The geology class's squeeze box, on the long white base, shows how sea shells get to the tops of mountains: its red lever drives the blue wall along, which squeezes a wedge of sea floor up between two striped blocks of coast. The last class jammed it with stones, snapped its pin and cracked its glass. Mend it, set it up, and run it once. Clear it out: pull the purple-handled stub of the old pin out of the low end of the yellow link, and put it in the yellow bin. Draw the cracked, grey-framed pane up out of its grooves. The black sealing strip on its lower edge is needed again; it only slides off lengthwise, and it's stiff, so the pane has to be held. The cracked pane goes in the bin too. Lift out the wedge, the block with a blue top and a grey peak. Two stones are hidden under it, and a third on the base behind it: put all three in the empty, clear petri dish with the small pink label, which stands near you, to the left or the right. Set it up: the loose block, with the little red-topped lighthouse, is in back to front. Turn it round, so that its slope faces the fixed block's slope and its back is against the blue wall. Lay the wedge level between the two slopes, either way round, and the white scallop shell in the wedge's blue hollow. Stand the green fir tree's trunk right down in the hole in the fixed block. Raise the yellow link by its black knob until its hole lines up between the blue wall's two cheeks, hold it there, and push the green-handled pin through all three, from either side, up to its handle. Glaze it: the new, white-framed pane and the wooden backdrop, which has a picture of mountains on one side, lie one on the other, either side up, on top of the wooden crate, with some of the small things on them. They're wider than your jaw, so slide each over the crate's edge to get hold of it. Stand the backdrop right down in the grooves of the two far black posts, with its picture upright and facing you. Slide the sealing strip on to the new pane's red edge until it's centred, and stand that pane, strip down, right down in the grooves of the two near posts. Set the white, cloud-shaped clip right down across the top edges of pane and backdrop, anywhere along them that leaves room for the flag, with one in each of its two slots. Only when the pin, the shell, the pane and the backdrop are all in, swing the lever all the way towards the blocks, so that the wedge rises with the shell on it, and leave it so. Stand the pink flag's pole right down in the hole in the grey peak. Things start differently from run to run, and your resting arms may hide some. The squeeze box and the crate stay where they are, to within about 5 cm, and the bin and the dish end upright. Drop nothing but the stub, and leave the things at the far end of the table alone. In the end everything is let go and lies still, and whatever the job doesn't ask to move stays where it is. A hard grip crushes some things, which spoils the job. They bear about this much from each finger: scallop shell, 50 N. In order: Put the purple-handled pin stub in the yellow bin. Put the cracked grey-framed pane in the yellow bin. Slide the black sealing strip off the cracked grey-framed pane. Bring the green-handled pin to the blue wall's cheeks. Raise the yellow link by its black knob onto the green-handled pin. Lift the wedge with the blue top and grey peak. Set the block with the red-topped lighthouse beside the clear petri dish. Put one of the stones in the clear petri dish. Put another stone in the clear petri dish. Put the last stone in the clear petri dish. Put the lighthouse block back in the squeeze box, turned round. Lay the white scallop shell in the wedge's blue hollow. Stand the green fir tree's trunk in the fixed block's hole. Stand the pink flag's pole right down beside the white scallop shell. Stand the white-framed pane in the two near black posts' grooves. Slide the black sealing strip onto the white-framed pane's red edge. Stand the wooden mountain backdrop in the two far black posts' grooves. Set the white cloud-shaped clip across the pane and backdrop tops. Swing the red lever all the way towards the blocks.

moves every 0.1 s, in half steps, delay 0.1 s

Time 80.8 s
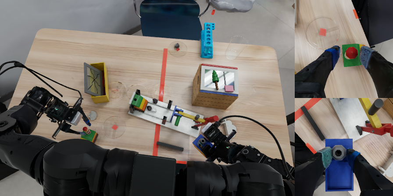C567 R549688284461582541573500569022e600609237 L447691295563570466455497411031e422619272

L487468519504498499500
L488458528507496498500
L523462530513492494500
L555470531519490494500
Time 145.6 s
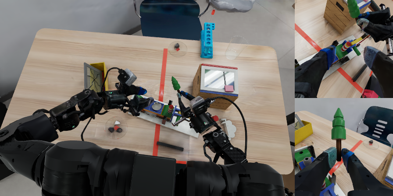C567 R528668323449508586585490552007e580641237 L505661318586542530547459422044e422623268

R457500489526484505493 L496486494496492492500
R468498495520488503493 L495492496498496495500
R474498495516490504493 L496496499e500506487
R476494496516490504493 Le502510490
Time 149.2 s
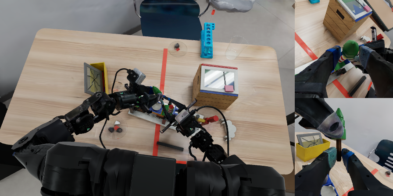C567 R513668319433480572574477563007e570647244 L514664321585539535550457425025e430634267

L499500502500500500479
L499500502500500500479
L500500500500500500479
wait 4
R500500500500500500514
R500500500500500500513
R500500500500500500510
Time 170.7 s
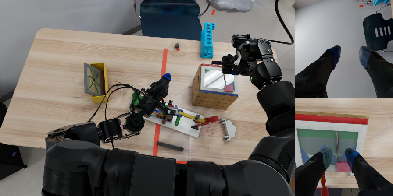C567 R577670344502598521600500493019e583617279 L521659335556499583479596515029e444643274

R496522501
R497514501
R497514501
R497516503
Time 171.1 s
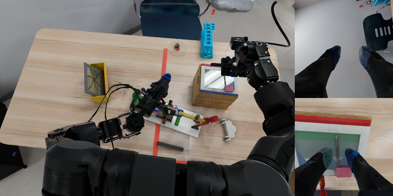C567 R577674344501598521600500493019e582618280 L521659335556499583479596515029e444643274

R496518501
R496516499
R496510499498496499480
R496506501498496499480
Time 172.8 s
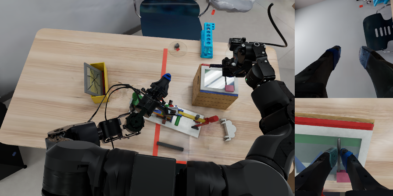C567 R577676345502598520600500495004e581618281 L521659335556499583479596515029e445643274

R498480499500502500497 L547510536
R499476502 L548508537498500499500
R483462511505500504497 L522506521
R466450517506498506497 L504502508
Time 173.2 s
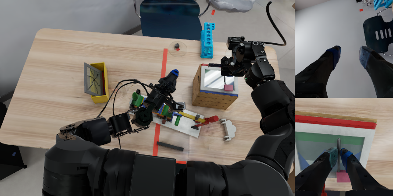C567 R575674345502598520600499495004e580618281 L528660341557499582478596515029e451645277

R443452528507498509497
R435464532509498512497
R430472530508496513497
R436472530509498512497
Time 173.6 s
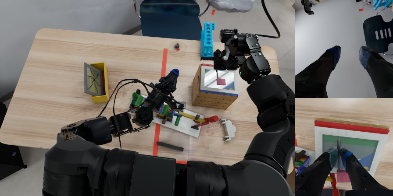C567 R565668348497597523600503498004e578616284 L528660341556500583478596515029e452645277

R434470536510500512497
R431470537510500514497
R431470537510500514497
R431468537510500514497
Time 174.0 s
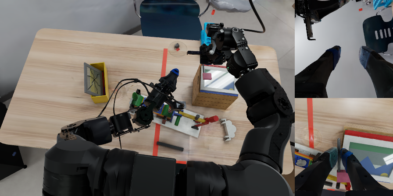C567 R552665353491596526600509501004e572616288 L528660341556500583478596515029e452645277

R432468535510500514497
R457474525507500511497
R465478521505502510497
R462478522507502511497
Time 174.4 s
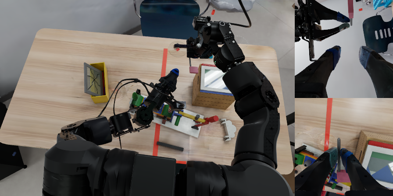C567 R541663358486595529599514503004e565615291 L528660341556500583478596515029e452645277

R458476523507500511497
R461478520505500510497
R472480518505500508497
R480482514505500508497
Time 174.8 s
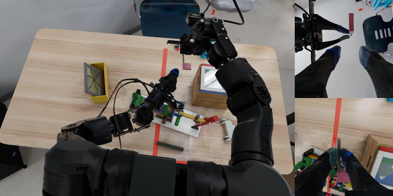C567 R534661361483594531598517504004e561614293 L528660341556500583478596515029e452645277

R483482513504502508497
R483482513504502508497
R481482512504500508497
R481484512504500508497
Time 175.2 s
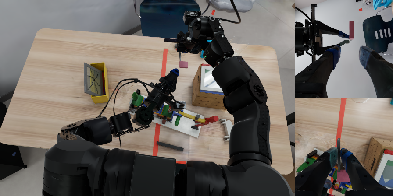C567 R532660362481593532598518505004e559613294 L528660341556500583478596515029e452645277

R481482512504500508497
R486484510504500508497
R493484508504502506497
R495486507502502505497
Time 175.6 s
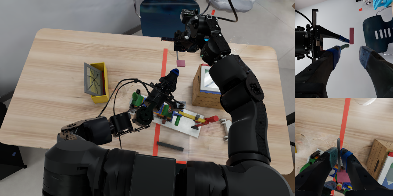C567 R529660363480592532598519506004e557613295 L528660341556500583478596515029e452645277

R495488507502502505497
R498488506502502505497
R496488505502502505497
R496490505
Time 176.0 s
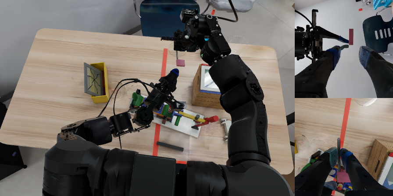C567 R529659363479592533598520506004e557613295 L528660341556500583478596515029e452645277

R499494504
hold
hold
hold
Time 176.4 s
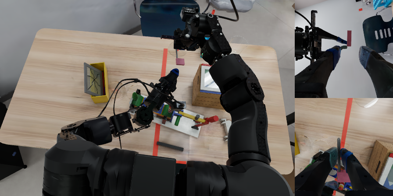C567 R529658364478592534598521505004e557612295 L528660341556500583478596515029e452645278

hold
L505500508
L513500517
L514498526499500497500
L513498528
L509498527498498499500
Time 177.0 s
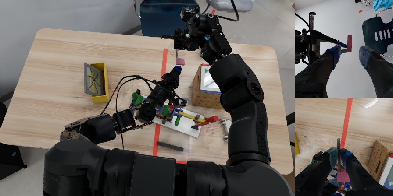C567 R529658364478592533598522505004e557612295 L531660345556501583479597514029e455645279

L510498520
L507500515
L503502510
L503502510498500499500
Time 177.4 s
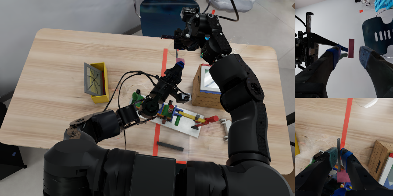C567 R529658364478592533598522505004e557612295 L533660348556501583479597513029e458644281

L506500513
L507498515
L504500512
L502500507501500498471
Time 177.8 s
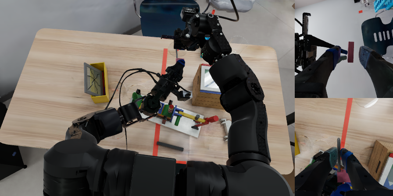C567 R529658364478592533598522505004e557612295 L534660350556502583479597512029e459644282

L499500502501500498471
L499500502500500500486
L500498500500500500493
L500498500500500500493
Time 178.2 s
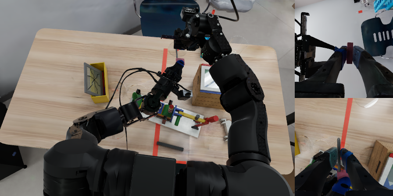C567 R529658364478592534597522505004e557612295 L534660351556502583480597511008e460644283

L497498501500500500493
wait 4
R500500500500500500515
R500500500500500500515
R498500499500500500510
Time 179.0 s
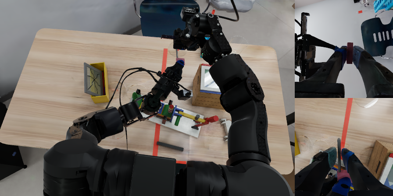C567 R529658364478592534597522505012e557612295 L535660351556502583480597511008e460644283

hold
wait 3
R504488495
R508478490
R514460484
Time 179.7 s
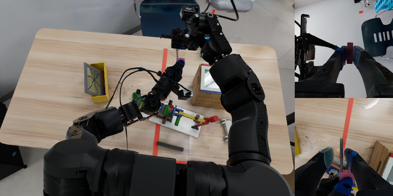C567 R528656364478591534597522506017e558612295 L535660351556502583480597511008e460644283

R518446481
R511448487
R506462489
R503482492
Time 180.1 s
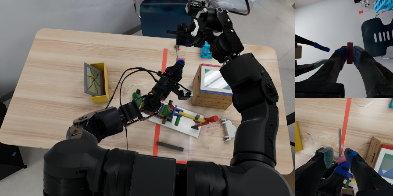C567 R531648360478591534598522505017e564610294 L535660351556502583480597511008e460644283

R503494499
hold
hold
L497504497494498498493
L492506493490498498493
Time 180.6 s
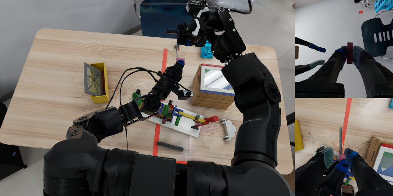C567 R531647360478591534597522506017e564610293 L535660351556502583481597511008e460644283

L487506489481494495493
L479510486470492494493
L479506482467492490493
L476504483467492490493
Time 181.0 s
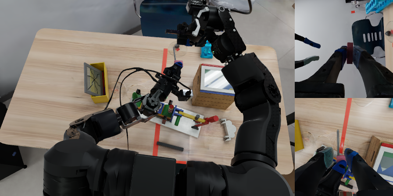C567 R531647360478591534597522506017e564610293 L532661349554513583485599494008e457645281

L477506481465492490493
L477506481465490490493
L477506481467490490493
L478506479467492492493
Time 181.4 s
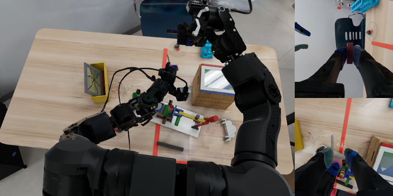C567 R531646360478591534597522506017e564610293 L528662345550530581493595469008e454645278

L477506481465492491493
L477504481465492490493
L477506481467492490493
L477508481467492492493
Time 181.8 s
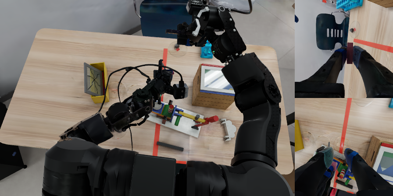C567 R531646360478591534597522506017e564610293 L524664342548547574502584445008e453646275

L479506482465492491493
L479504482467490490493
L479504482467490490493
L480506480465492490493
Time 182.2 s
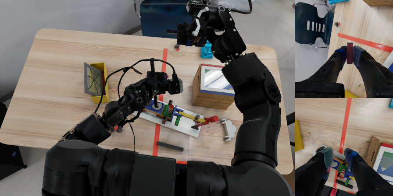C567 R531646360478591534597522506017e564610293 L518666338547562563511566426008e452646274

L482504481467492490493e480486514
L482504481467492490493e471480521
R501504496504498501500 L472504488470492495493
R501508492508494503500 L474502489469492493493
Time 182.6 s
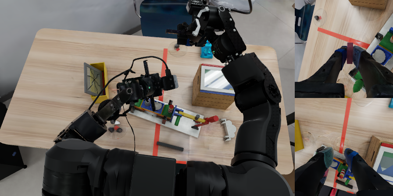C567 R531646360478591535597522506017e565611293 L516668333550573547520543412008e449645275

R502518484516486504500 L474504489469490491493
R500522477523480506500 L469506491469490493493e473478516
R502524471527478508500 L472510490467490492493e470474519
R500524470529476508500 L470510494470490495493
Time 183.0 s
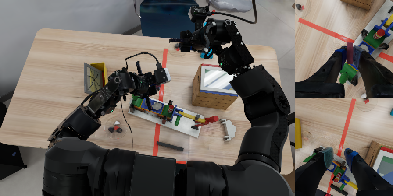C567 R532649357471585543596523518017e572616287 L511669329554579531528518406008e447643276

R499524468529474508500e534554442 L481520489476494496493
R499524468529476508500e528550440 L486528493484496498493
R500524470529478508500 L491530495490498498493e489492502
R505526470530478506500 L499528496e489490502
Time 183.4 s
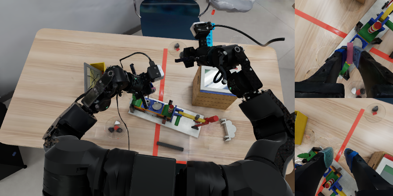C567 R533653351457572554589524539017e580625276 L508672328555581521532503405008e444641278

R505524470530478506500 L497518497
R503526467528478506500 L497504501
R503526467528476506500 L497498503
R504528465528476506500
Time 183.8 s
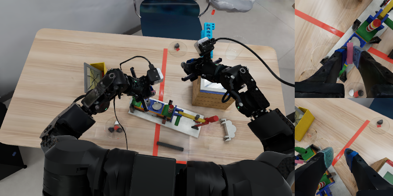C567 R534657345444557560580517558017e586628265 L508676327555581519532501405008e443640277

R505530468525480507500
R506530472519484505500 Le490486511
R506526479514486503500 Le490486511
R503520480512488502500
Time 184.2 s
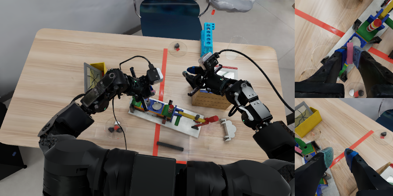C567 R535660340433542561570509571017e588630259 L508676327555581519532501405008e442639278

R500520481509490503500
R499522480508490503500
R499520480508490501500
R497516484506492502500
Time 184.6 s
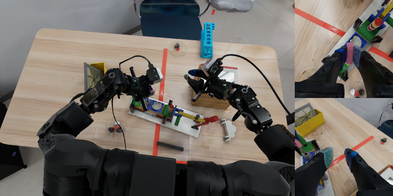C567 R536662338429535561566503575017e588630257 L508675327555582519532501405008e441639278

R495518483504492501500
R493518483506490502500 Le492488510
R491518484502492501500 Le493488508
R492518487e505492504
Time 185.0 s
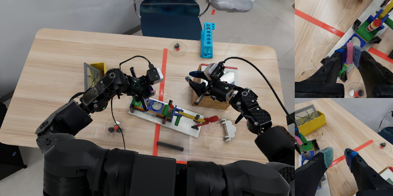C567 R537662337426530560563499578017e588630256 L508675327555581519532501405008e441638279

R490514488e504492506
R493512491
R494508494
R495510492
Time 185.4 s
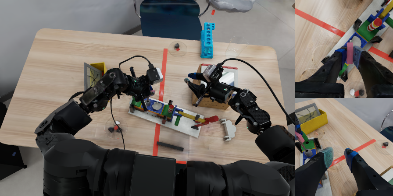C567 R536664336425531559562500579017e589630257 L508675327555582519532501405008e440637279

R494508494
R496504494
R499502497
hold
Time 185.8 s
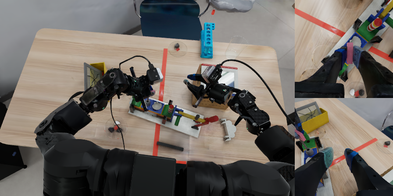C567 R535665335425531558561500579017e589630257 L508675327555582519532501405008e440637279

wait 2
L500502500
hold
L497504501
L497506501
L498508499
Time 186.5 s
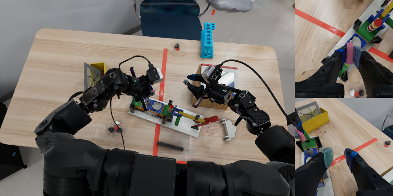C567 R535665335425531558561500579017e589630257 L508676327555581519532501405008e440637279

L496508499
L496506499
L496506499
L498504499e495492507
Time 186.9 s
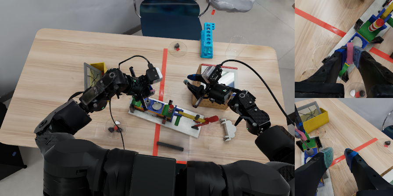C567 R535665335425531558561500579017e589630257 L508676328555581520532501405008e440637279

Le495492507
hold
hold
hold
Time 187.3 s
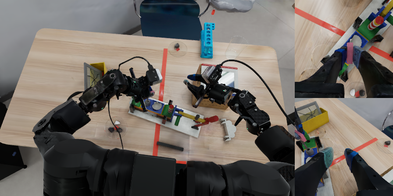C567 R535665335425531558561500579017e589630257 L507677327555582519532501405008e439636280

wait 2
L503502499
hold
L503504499
L502506501
L502510501
L500512500
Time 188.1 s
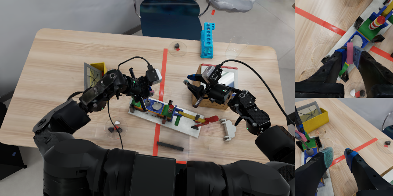C567 R535665335425531558561500579017e589630257 L507678327555581519532501405008e439636280

L499514497
L498516499
L498520499
L498520499
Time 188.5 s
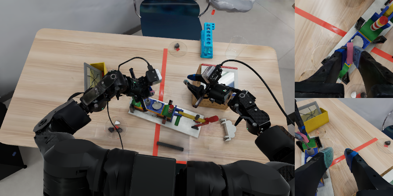C567 R535665335425531558561500579017e589630257 L507679328555581520532502405008e440636280

L497514497e496494505
L497512497e495492507
L501504498
hold
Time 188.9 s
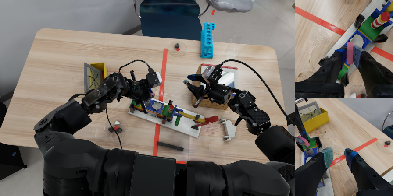C567 R535665335425531558561500579017e589630257 L508682327555582519532501405008e440636280

hold
hold
R507500505499500496490 L501498498500510500493
R514500509498500489490 L501496498500520500493
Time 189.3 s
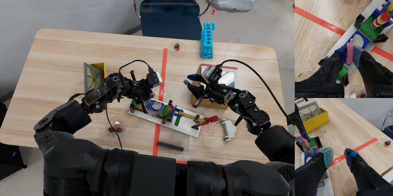C567 R535664335425531558561500579015e589629257 L508682327555582519531501405008e440636280

R527504518496500477495 L503498499500524500493
R536510524492500469500 L503498499500524500493
R542508530491502465500 L500500500500514500515
R542508530493502461500 L499500502500504500515e493480514
